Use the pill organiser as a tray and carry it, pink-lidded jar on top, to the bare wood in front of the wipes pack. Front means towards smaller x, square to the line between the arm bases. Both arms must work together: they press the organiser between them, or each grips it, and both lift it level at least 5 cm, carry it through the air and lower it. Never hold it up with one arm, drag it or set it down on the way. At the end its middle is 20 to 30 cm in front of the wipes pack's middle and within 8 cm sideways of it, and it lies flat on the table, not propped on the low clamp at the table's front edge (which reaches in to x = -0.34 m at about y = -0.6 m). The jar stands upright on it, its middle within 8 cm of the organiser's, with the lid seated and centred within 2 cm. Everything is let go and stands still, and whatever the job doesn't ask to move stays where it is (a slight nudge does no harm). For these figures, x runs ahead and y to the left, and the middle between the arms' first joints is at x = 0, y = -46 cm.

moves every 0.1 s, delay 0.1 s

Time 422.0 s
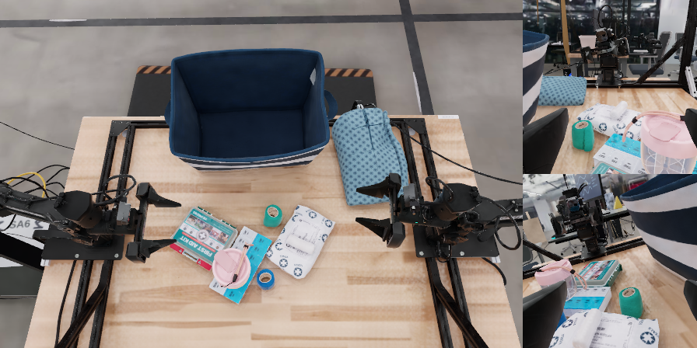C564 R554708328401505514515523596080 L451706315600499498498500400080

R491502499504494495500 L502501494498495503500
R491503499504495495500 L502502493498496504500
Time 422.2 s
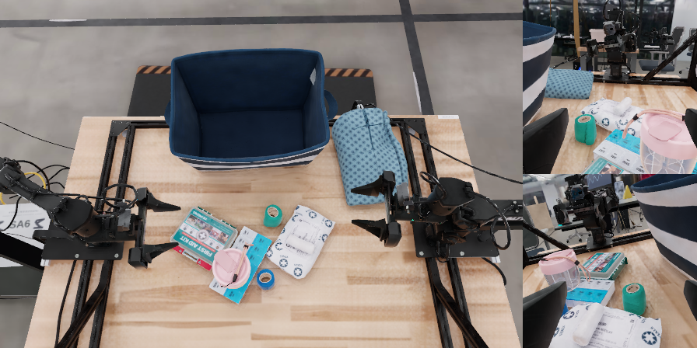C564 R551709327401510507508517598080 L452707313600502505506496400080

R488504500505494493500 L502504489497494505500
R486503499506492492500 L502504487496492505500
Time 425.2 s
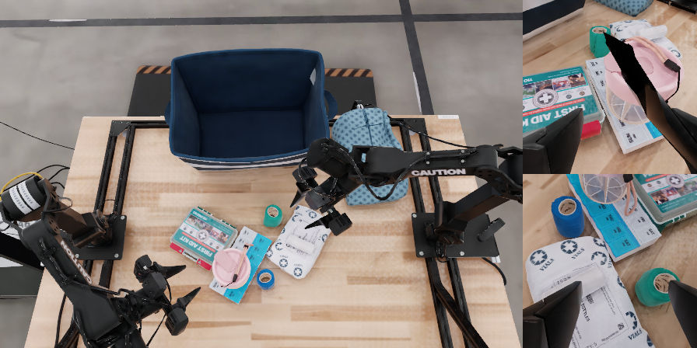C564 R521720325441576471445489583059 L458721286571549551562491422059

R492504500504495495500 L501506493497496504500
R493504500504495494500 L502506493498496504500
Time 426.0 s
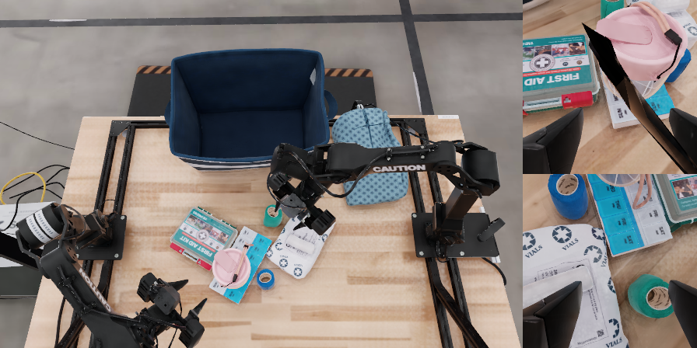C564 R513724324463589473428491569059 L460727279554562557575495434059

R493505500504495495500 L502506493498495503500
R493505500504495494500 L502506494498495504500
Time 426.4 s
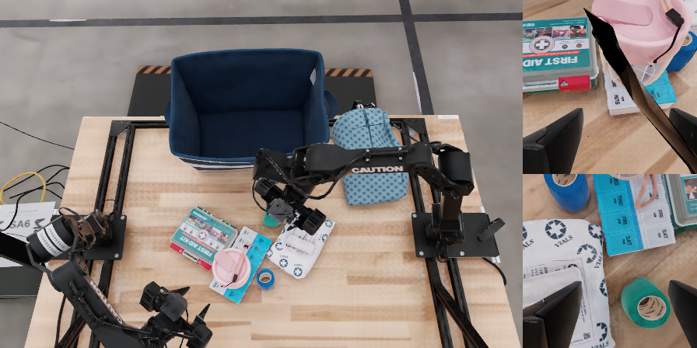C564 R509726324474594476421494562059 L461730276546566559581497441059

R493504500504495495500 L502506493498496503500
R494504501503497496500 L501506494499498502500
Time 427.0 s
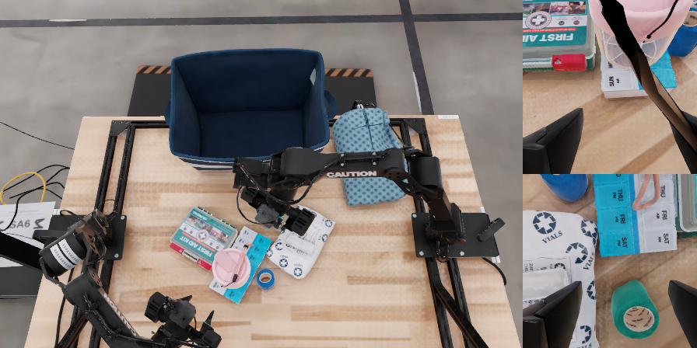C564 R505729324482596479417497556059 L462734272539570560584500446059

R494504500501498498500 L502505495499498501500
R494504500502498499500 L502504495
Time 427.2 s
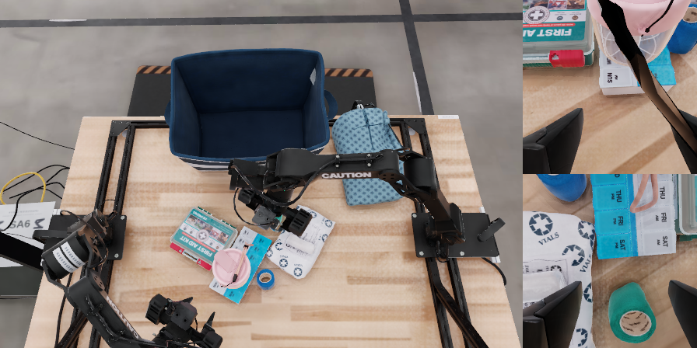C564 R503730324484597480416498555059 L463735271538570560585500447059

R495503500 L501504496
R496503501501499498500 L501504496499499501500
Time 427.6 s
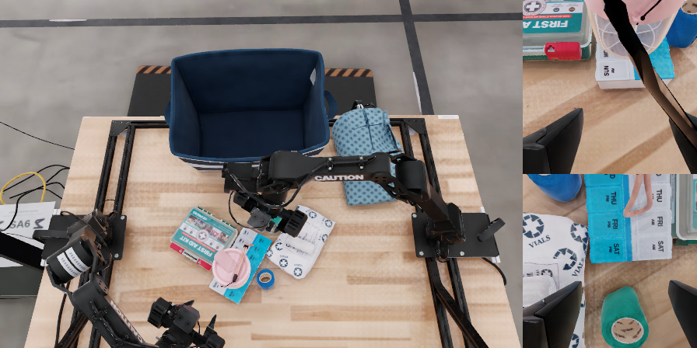C564 R501731324486597481415499553059 L463737270536572560586501448059

R496503500501498499500 L502503497500499500500
R496502501 L501504496499498501500
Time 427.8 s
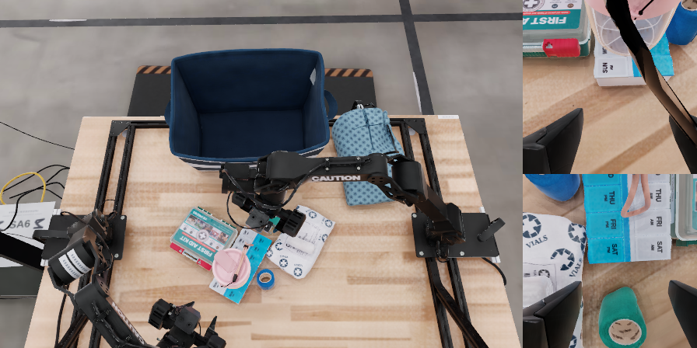C564 R500731324487597481415498552059 L464737269535572560586501449059

R496503501501499499500 L501503496
R496503500501499499500 L501503496
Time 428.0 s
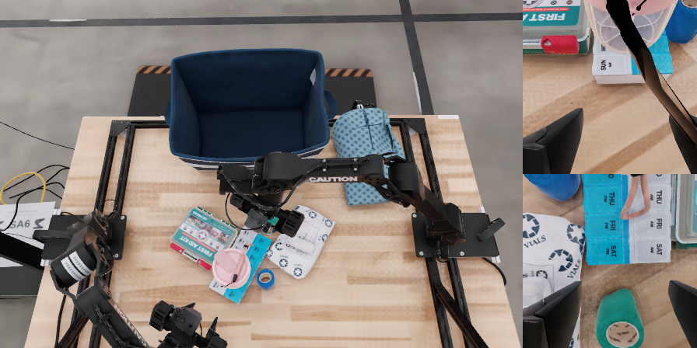C564 R499732324487597481414499551059 L464738269534572560586501450059

R497503500501499498500 L502503496499499500500
R496502500 L501504497
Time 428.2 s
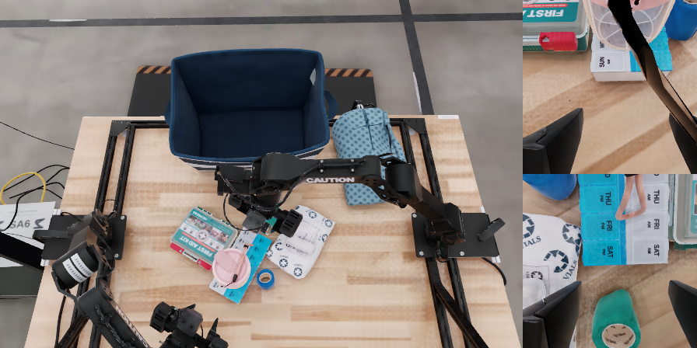C564 R499732324489598482414499551059 L464739268534572560587501450059

R496502501501499499500 L501503497500499501500
R498501501 L501502498
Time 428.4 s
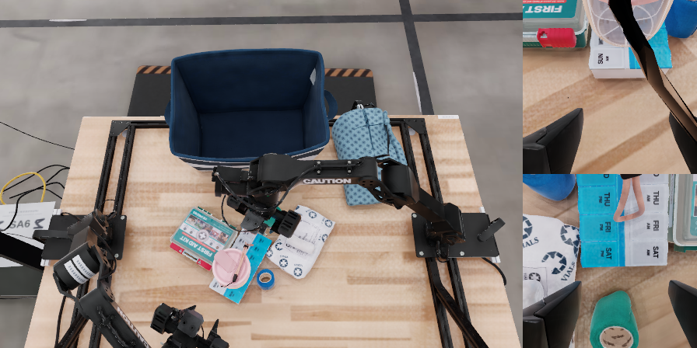C564 R498733324489598482414500550059 L464740268533573560587502451059

hold
hold
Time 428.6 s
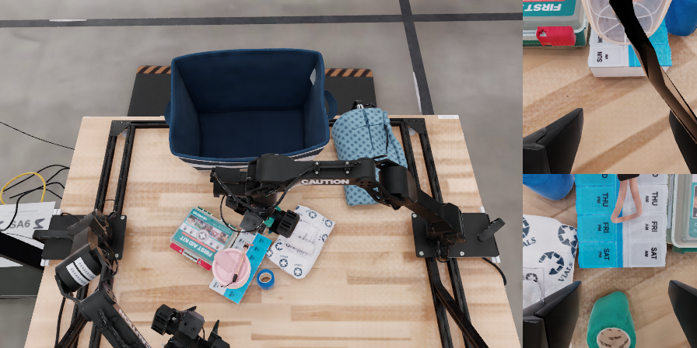C564 R498733324490598483413500550059 L464740268532573561587502451059

hold
R499505502501500501485 L502504502
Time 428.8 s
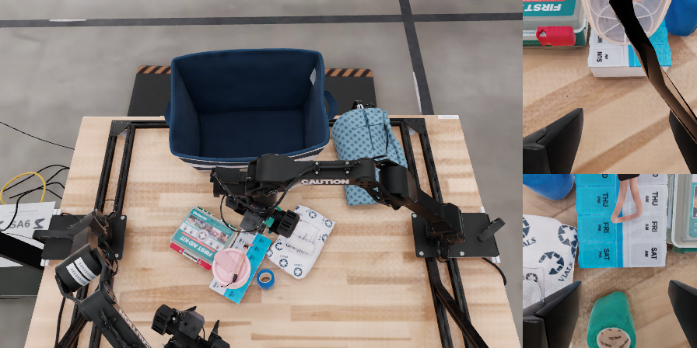C564 R498733324490598483413500550059 L464740268532573561587502451059

R497509504500500502485 L505509506
R496512505500500503491 L507511509
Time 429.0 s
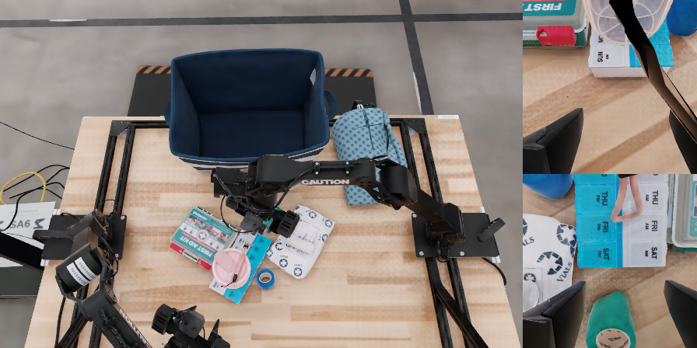C564 R497735325489598483413499550045 L465741269532573561587502451059

R495511505500500503500 L507510509
R496512504500500503500 L506511508
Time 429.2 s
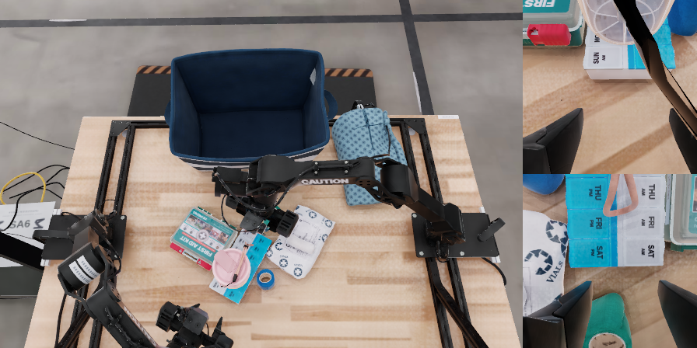C564 R496737326486598483413497550044 L467744270532573561587502451059

R496511505499500503500 L506510508
R498507503 L504507505
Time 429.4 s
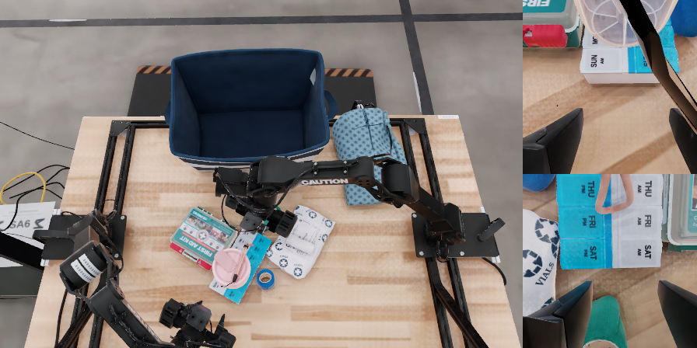C564 R496739327484597483413495550044 L468746272532573560587502451059

R499508501 L503506506
R500512499 L504508507
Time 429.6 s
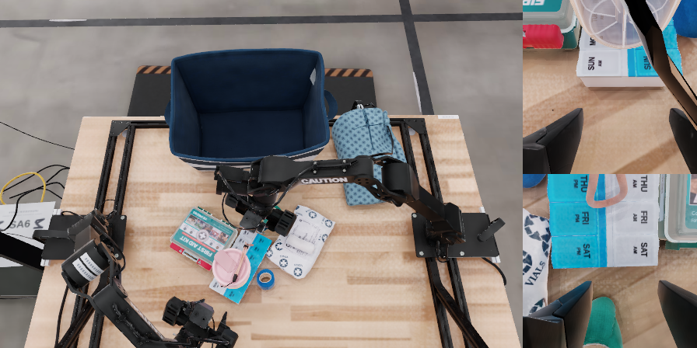C564 R495741327484597482414495550044 L468747273532573561587503451059

R500515499 L505510509
R500515499 L505510509
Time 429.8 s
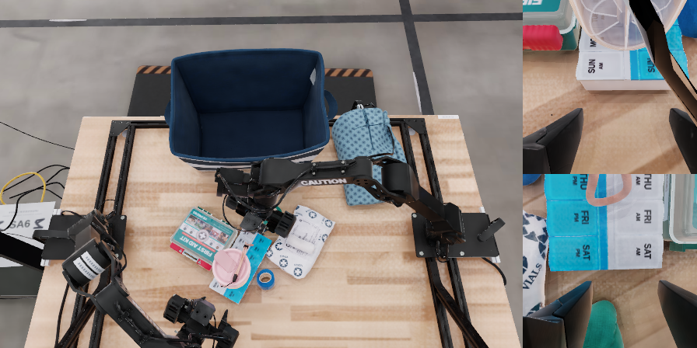C564 R495743327484597482414495550044 L469749275532573560587502451059

R500510499 L503506506
R500510499 L504504506
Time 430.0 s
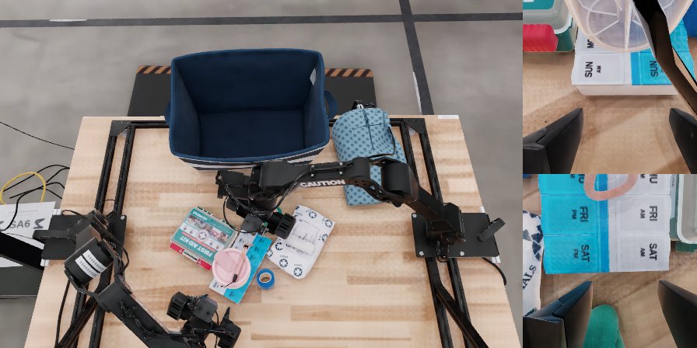C564 R495746327484597482413495550044 L470751277532573560587502451059

R499512498 L505505508
R500511499 L504505507
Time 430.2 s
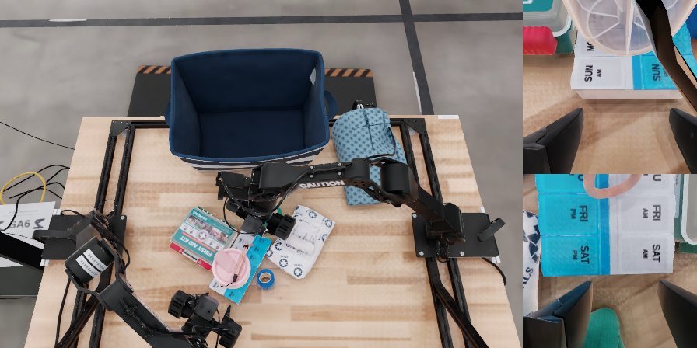C564 R495748326484597482413494550044 L471751278532573561587503451059

R498505495 L504502507
R496500491499499501500 L503500508501499499500
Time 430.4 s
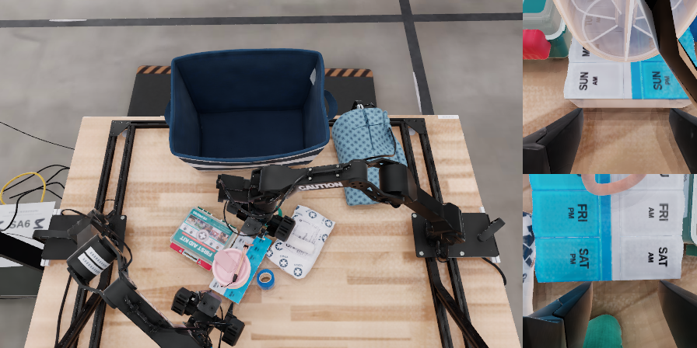C564 R495749326484597482413495550044 L471752279532573560587502451059

R494498488498498502500 L504499509502498499500
R494497487497497502500 L504499510503498499500
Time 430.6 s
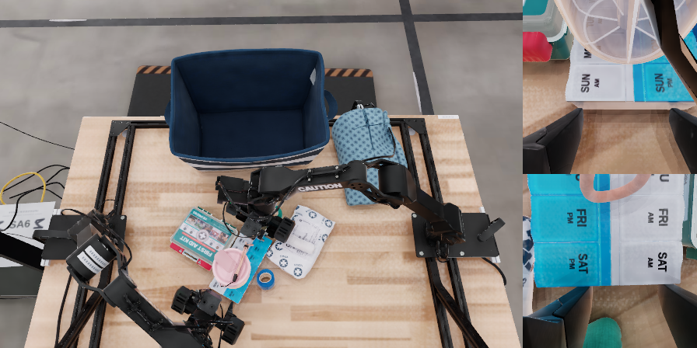C564 R495749326484597483413494550044 L471752279531574560587502451059

R495496488498498502500 L504498508502498499500
R496496489498498502500 L503498507
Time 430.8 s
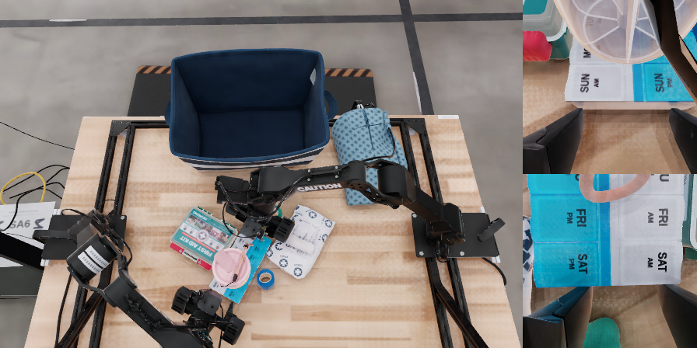C564 R495749326484597483413494549044 L471752279531574560588502452059

R496492489498498502500 L503494507
R495488489497498502500 L503490507
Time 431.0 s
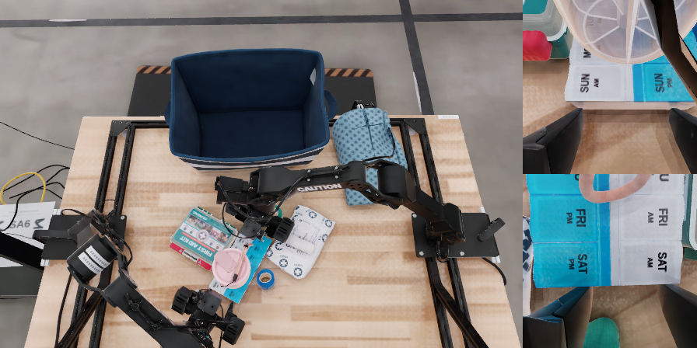C564 R494749326484597484413494549044 L471752279531574560588503452059

R495484489497498503500 L504486506
R497483489498498502500 L504483506
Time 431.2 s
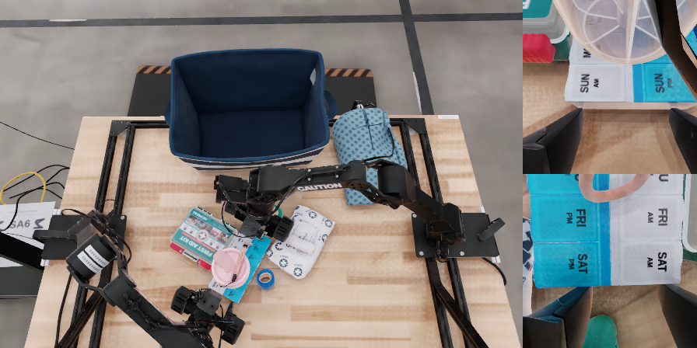C564 R494747326484597483413494549044 L471750279530574560588503452059

R497482490498498502500 L503483506
R497487489498498502500 L504487506502499498500
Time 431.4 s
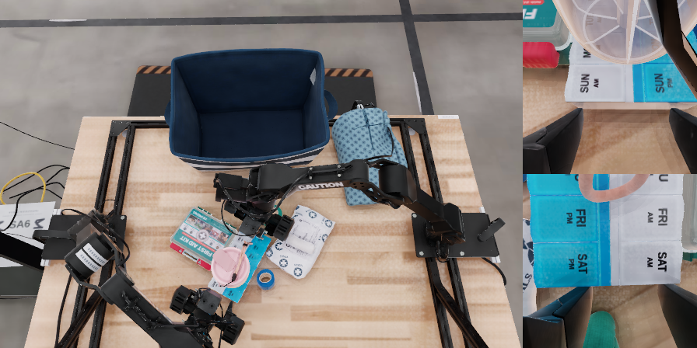C564 R494744326484597483413494549044 L471747279530574560588503452059

R497487489498498502500 L504487507502499498500
R497484490497499501500 L504485506
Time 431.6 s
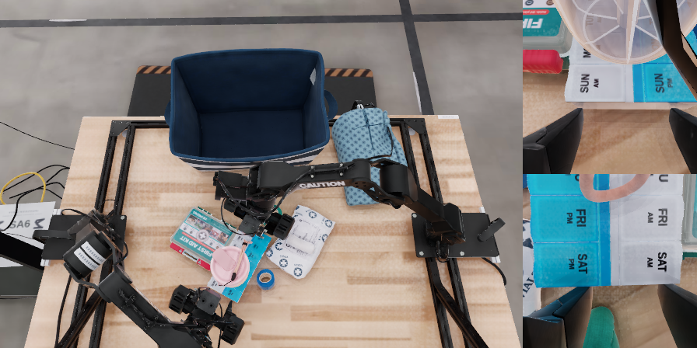C564 R494742326483597483413493549044 L471746279530574560588503452059

R496481490497499502500 L504482506
R497482490498498502500 L504482506
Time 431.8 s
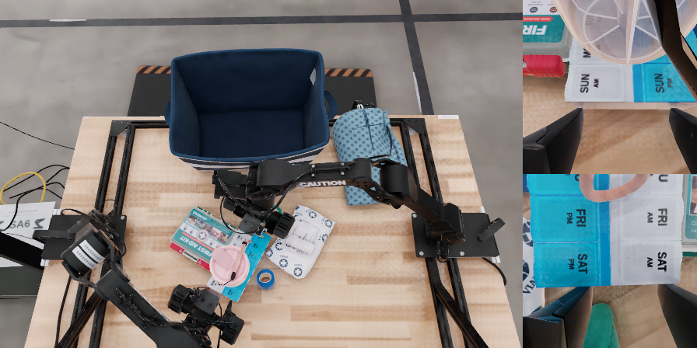C564 R494739326484597483413494549044 L471743279530574560588503453059

R497488489498498502500 L504487506
R497486489498498501500 L504486506
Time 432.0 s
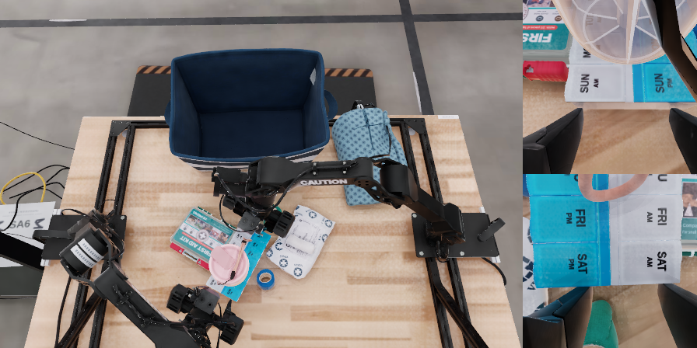C564 R494737326483597483413494549044 L471740279530574560588503453059

R497485490498498501500 L504484506
R497482489497498502500 L505481506
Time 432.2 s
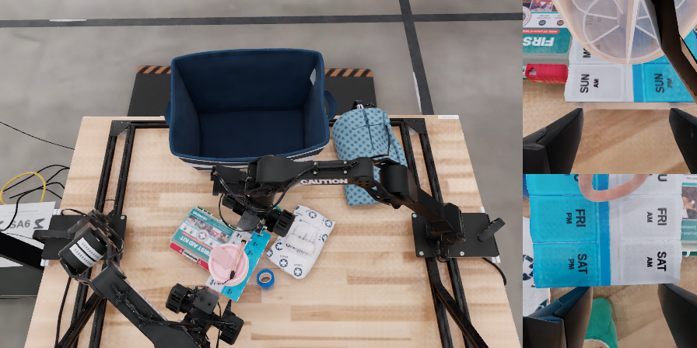C564 R494735326484597483413494549044 L471739279530574560588502453059

R497486489497498502500 L504485506
R497488490498499501500 L504487507
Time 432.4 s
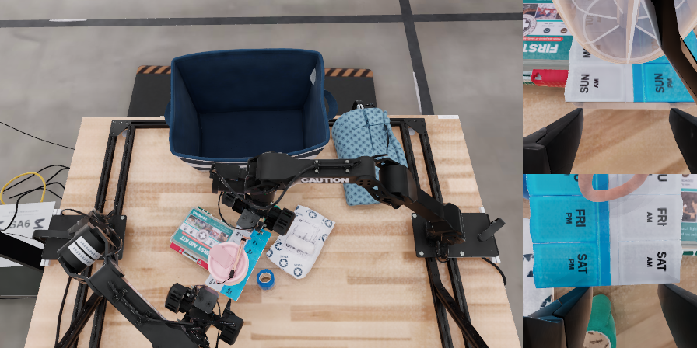C564 R494732326484597483413494549044 L471735279530574560588502453059

R497487490 L504487506
R497491490498498502500 L504490506
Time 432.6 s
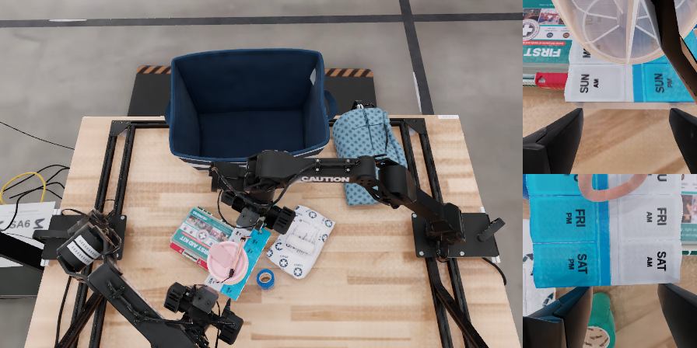C564 R494730326484597483413494549044 L471734279530574560588502453059

R497496489497498502500 L504494506
R497498489497498502500 L504497506
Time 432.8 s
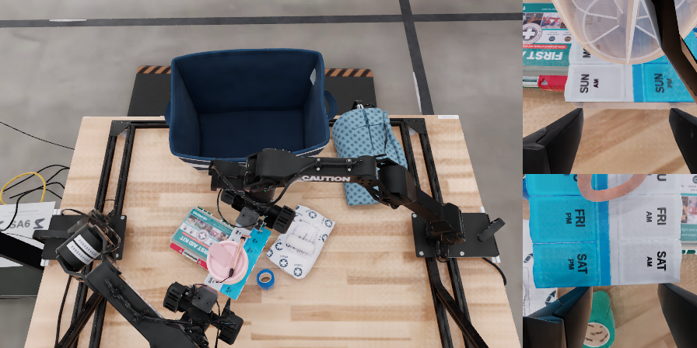C564 R494729326484597483413494549044 L471733279530574560588503453059

R497497490498498502500 L505497507
R497497490 L505496506
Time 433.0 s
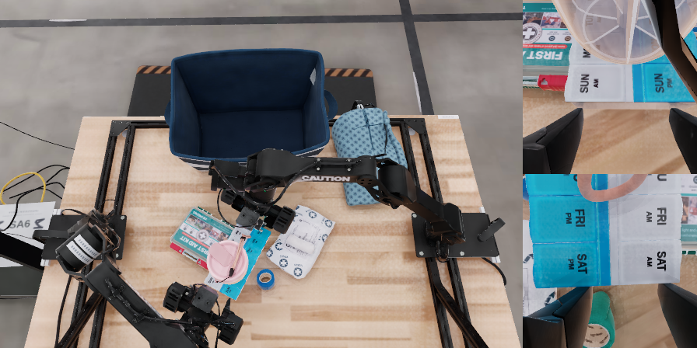C564 R494729326484597483413494549044 L471733279530574560588502453059

R497497490 L504497506
R497497489497498501500 L504497506
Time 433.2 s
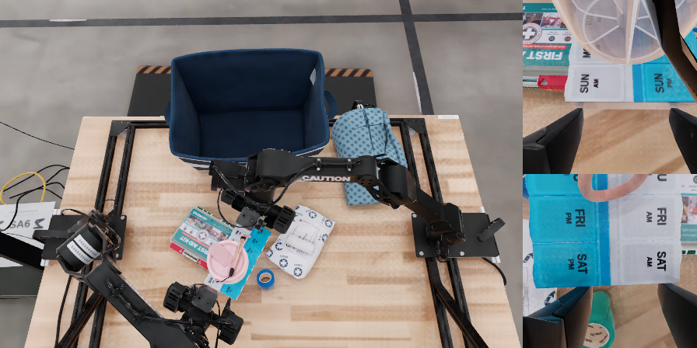C564 R494729326484597483413494549044 L471733279530574560588502453059

R497497489497498501500 L504497507
R497497490498499502500 L504496506
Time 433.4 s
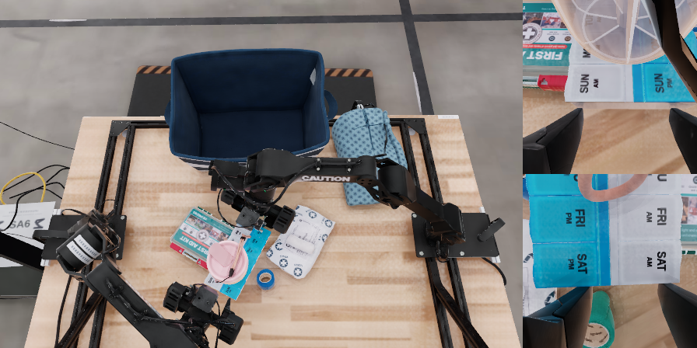C564 R494729326484597483413494549044 L471733279530574560588502453059

R497497489498499502500 L504497506
R497498490498498502500 L504497506
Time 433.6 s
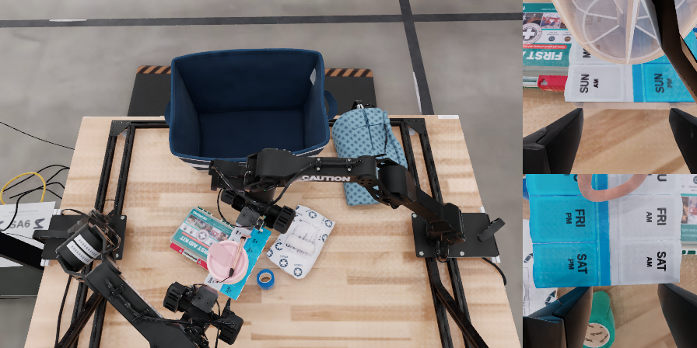C564 R494729326484597483413494549044 L471733279530574560588502453059

R497497489498498501500 L504497507
R497498489497498501500 L504497506
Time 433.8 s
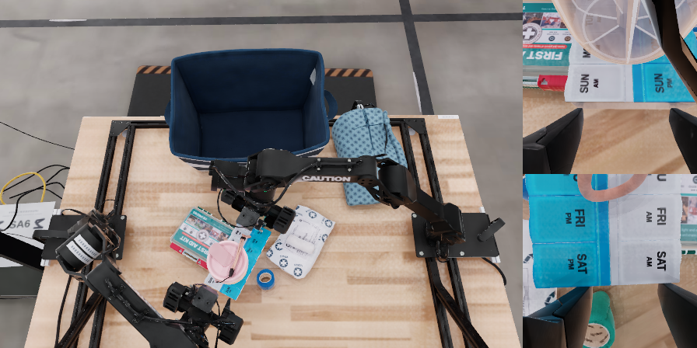C564 R494729326484597483413494549044 L471733279530574560588502453059

R497497490497498502500 L504497506
R497498489497498502500 L504496506
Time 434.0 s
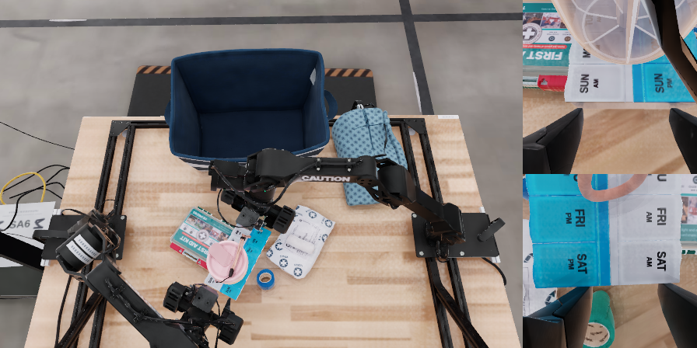C564 R494729326484597483413494549044 L471733279530574560588502453059

R497498489 L504497506
R497497490 L504497506
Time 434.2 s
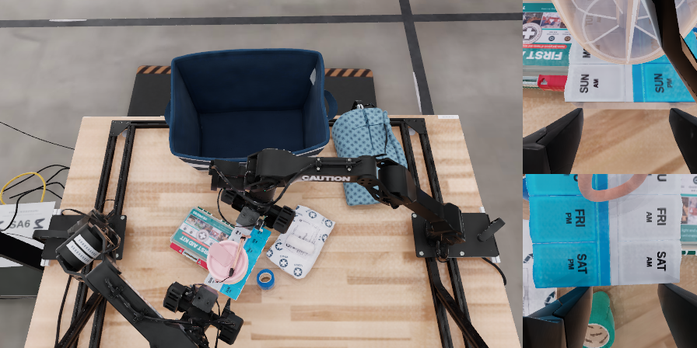C564 R494729326484597483413494549044 L471733279530574560588502453059

R497497490 L504497506
R501497485498501501500 L506496503502502498500
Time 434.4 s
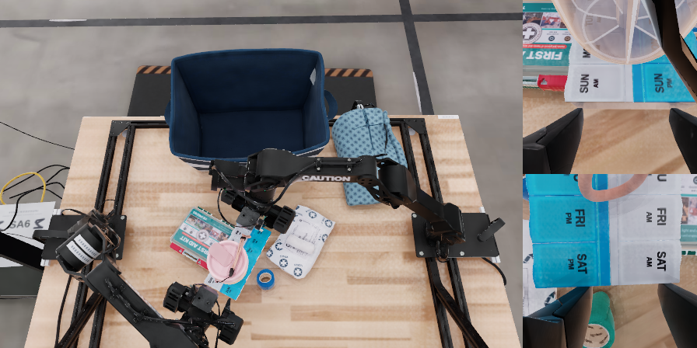C564 R494729326483597483413494549044 L471733279530574560588502453059

R505497480497503502500 L507496501502504498500
R508497479497504502500 L507496500502505498500
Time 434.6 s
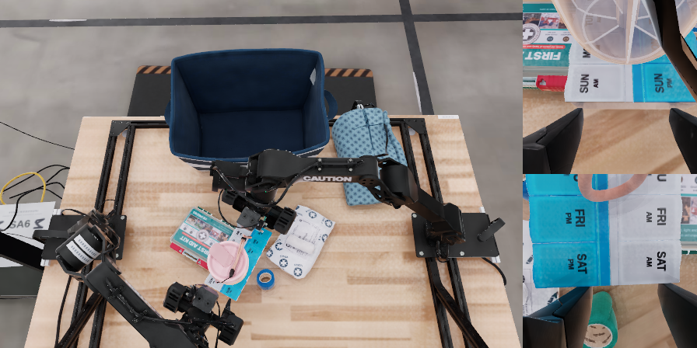C564 R496729324483597484415494552044 L472733278532574559587502450059

R507498479496504503500 L508496500502505499500
R507497480496504503500 L508496500502505498500
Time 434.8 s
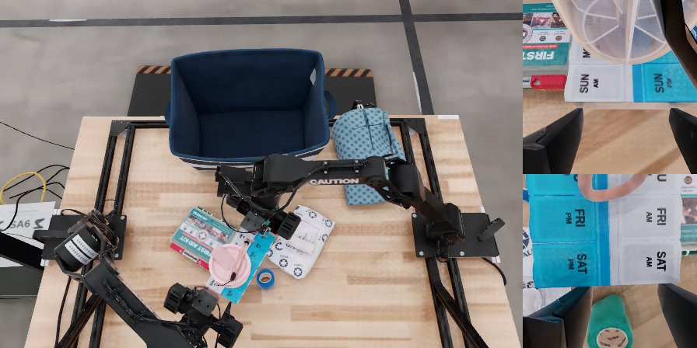C564 R497729323482597484416494554044 L472733277533574558585502448059

R507496480497504503500 L508496500502505498500
R504495482497503503500 L507496501502503498500
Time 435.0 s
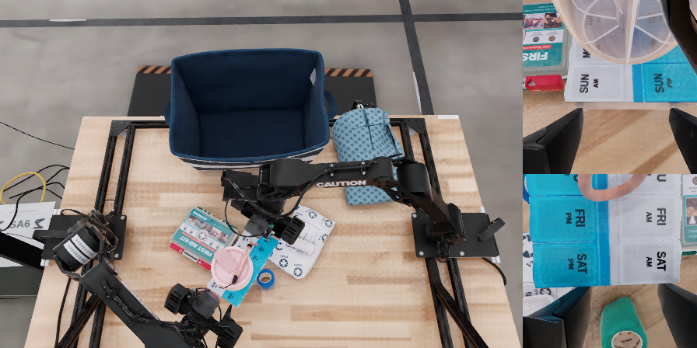C564 R500730320481597484419494558044 L473733275536574556582502443059

R504496482497503502500 L508496502502503498500
R504496481497503503500 L509496501502504498500
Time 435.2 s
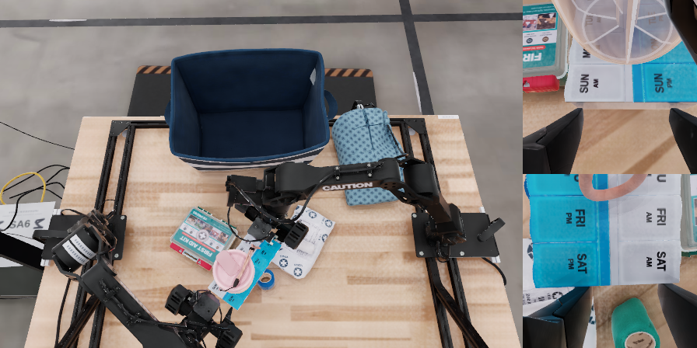C564 R502729318480597484421493561044 L473733274538574555581503441059

R506497480497504503500 L509496500501504498500
R506496481496504503500 L508496500502504498500
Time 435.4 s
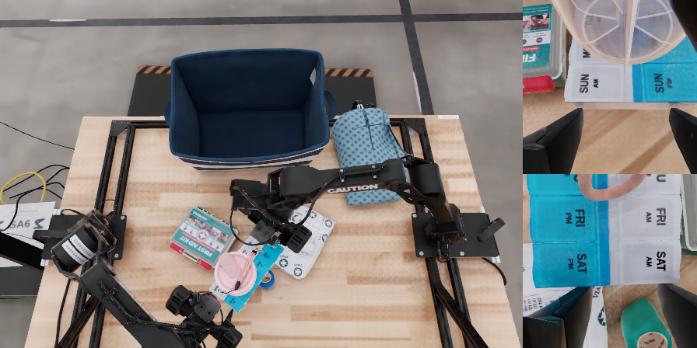C564 R504730316479597485423494563044 L474733273540575553579503438059

R506494481496504504500 L509496501502505498500
R506495481497504503500 L509496501502505498500
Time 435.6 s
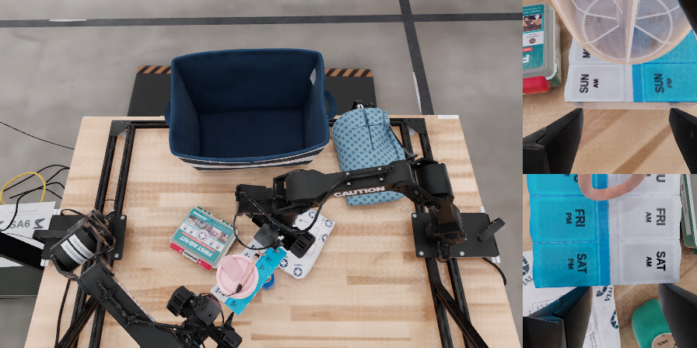C564 R506730313478596484425494566044 L474733272542575552576503435059

R503495483497503503500 L508495501501503498500
R502495484497503504500 L509495502501503498500
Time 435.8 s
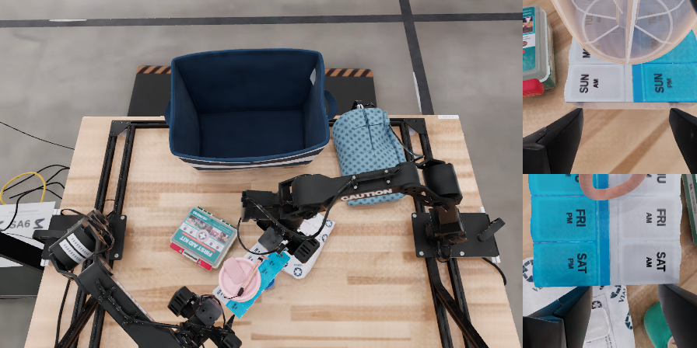C564 R508730311477596485428494569044 L475733271543575550574503432059

R504495483497504504500 L510495502501503498500
R505494482497504504500 L510496501502504497500
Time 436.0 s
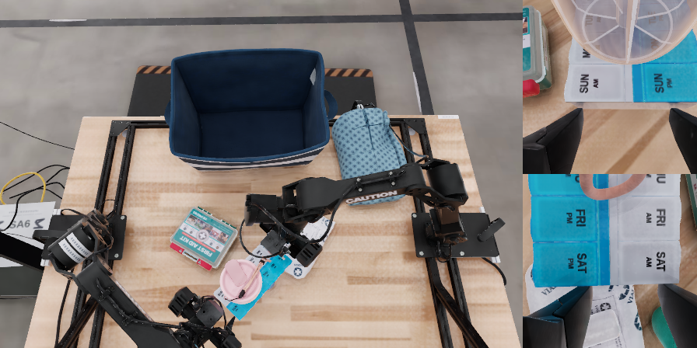C564 R510730309476596485430494571044 L475733270545575548571503430059

R504493482497504504500 L510496501502504497500
R503494482497505504500 L510495501502504497500
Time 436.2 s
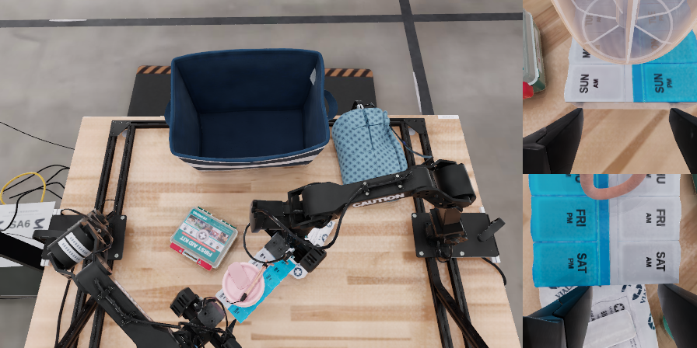C564 R512730307475596486432493573044 L476733269547575547569502427059

R504494483497505504500 L510495501501504498500
R502494485497504504500 L509495502501503498500
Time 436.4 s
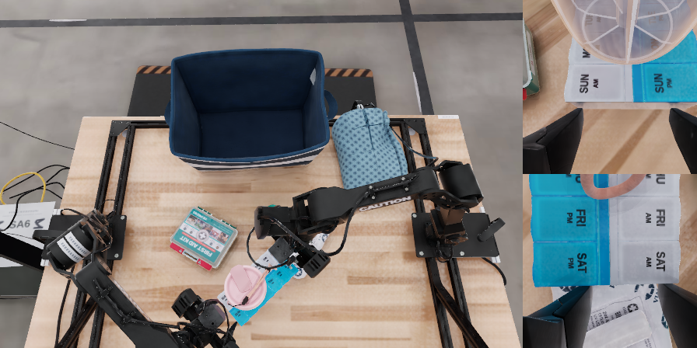C564 R514730304474596486435493576044 L477733268548575545566502425059

R501493485498503504500 L510495502501502497500
R502493484498504504500 L510495501501503497500
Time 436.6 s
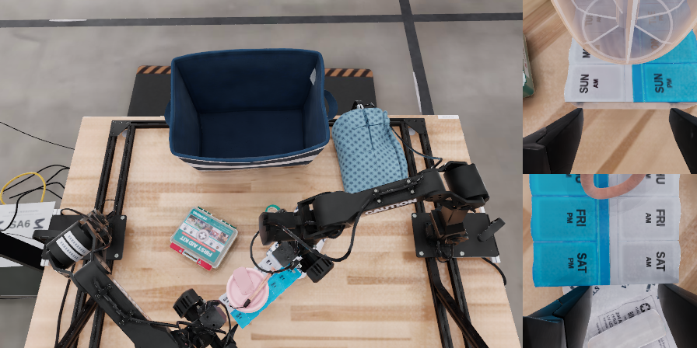C564 R516730302473595487438493578044 L477733267550575543564502423059

R503493483497505504500 L511494501501504497500
R503494483497505504500 L511494501501504497500
